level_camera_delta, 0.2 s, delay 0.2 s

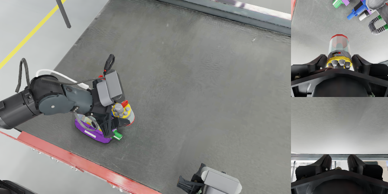R 179 581 95, 31 57 76, -93 0 38, 32. L -69 535 259, 57 79 22, -28 -6 96, 52. Camera 760, 0 87 49, 100 0 0

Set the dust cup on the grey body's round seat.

R500500500500500500501 L447492512506490495459
